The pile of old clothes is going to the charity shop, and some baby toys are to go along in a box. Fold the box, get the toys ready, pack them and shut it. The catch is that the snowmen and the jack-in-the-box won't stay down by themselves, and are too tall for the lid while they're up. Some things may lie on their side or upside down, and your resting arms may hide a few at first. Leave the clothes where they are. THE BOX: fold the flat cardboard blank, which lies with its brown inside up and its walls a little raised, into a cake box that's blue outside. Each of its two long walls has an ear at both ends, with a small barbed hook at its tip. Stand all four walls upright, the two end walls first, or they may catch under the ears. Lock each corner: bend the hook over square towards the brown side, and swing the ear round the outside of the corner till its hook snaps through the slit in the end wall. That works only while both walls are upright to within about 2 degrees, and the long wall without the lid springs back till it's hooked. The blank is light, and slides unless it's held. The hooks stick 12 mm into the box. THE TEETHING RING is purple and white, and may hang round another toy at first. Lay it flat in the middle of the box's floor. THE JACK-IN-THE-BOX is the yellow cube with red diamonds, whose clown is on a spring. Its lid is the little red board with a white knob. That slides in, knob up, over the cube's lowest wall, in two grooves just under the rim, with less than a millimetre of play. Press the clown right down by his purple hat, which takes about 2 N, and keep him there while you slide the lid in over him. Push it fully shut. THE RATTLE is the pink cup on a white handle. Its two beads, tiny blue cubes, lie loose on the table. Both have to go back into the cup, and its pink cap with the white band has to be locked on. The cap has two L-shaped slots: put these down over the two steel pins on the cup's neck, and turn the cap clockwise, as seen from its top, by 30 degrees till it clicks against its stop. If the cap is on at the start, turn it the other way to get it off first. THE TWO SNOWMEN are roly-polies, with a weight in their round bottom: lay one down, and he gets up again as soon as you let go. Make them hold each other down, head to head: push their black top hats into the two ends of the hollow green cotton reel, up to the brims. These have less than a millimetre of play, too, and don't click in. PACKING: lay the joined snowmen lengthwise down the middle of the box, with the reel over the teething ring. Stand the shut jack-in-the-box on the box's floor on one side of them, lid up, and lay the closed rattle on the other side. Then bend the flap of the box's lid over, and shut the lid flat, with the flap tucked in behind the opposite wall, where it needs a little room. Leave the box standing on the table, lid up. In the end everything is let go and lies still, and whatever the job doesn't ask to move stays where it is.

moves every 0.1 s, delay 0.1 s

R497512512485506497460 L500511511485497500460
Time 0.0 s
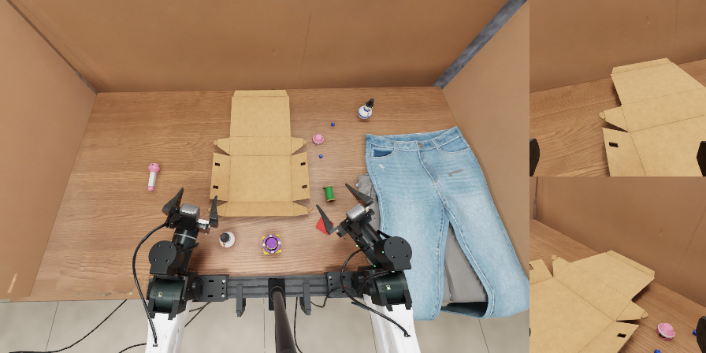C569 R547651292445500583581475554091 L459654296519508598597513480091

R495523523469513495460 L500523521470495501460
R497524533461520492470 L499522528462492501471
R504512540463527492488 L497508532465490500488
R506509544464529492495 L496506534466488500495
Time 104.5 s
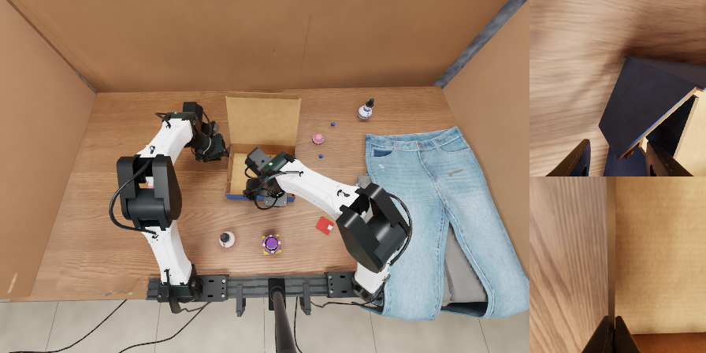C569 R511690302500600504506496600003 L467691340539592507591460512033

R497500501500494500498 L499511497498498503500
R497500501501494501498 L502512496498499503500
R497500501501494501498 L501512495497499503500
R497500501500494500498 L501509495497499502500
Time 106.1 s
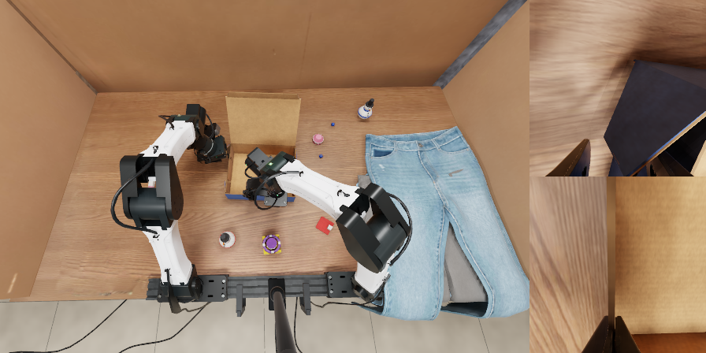C569 R511690302500600504506496600003 L467694340536593507592463514033

R497500501500494500498
R497500501501494501498
R497500501501494501498 L495497498
R497500501500494500498 L489494496
R497500501500494500498 L488485497
R497500501501494501498 L487475498
R497500501501494501498 L486466502
R497500501500494500498 L484457512506500500500
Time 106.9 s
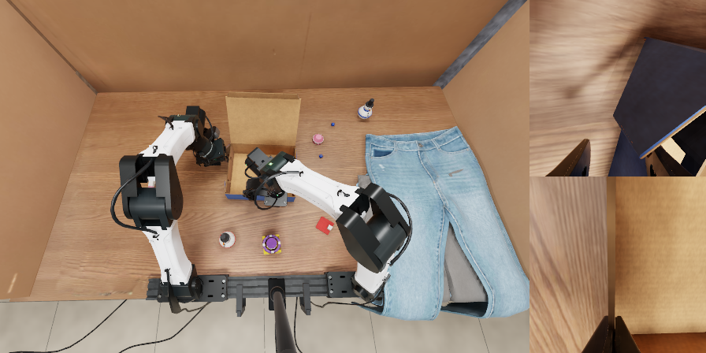C569 R511690302500600504506496600003 L466693335536593499592464516033

R497500501500494500498 L473459520509500500500
R497500501501494501498 L463466524511500500500
R497500501501494501498 L463474522510499501500
R497500501500494500498 L461485519508499502500
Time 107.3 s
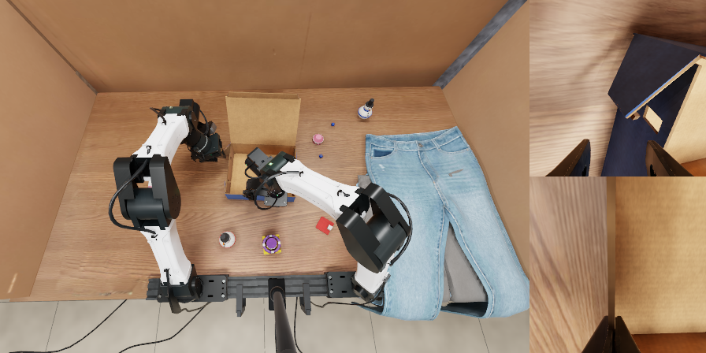C569 R511690302500600504506496600003 L462686338538592501591462514033

R497500501500494500498 L464492517506500502500
R497500501501494501498 L468495514505500502500
R497500501501494501498 L474500512505500503500
R497500501500494500498 L480502511506500503500
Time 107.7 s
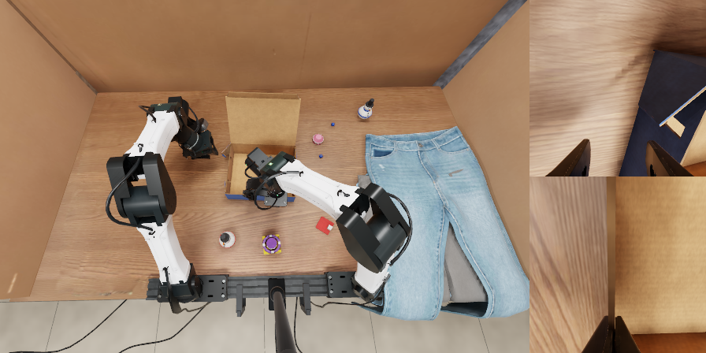C569 R511690302500600504506496600003 L458687339539592501591461513033

R497500501500494500498 L483503510505499503500
R497500501501494501498 L483505508504499503500
R497500501501494501498 L484506504502498502500
R497500501500494500498 L484507503502498502500
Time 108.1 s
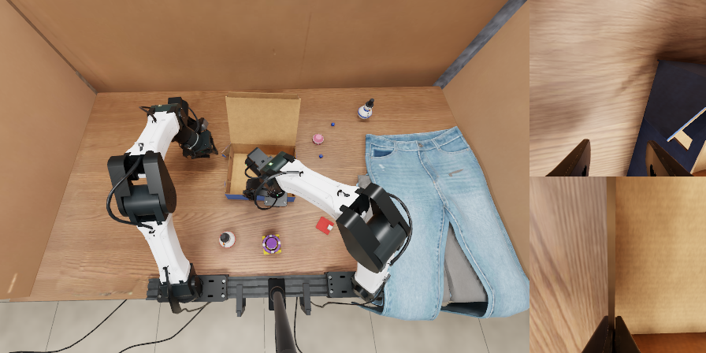C569 R511690302500600504506496600003 L457689341539592503591461512033

R497500501500494500498 L484506504502498502500
R497500501501494501498 L484506504502498502500
R497500501501494501498 L484505504502498503500
R497500501500494500498 L484502504502498503500
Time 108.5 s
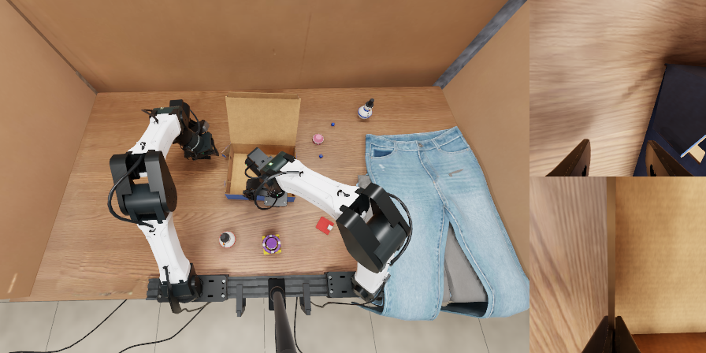C569 R511690302500600504506496600003 L458692341539592502591461512033

R497500501500494500498 L484500504502498503500
R497500501501494501498 L484499504503498503500
R497500501501494501498 L484498504503498503500
R497500501500494501498 L484498503502498503500
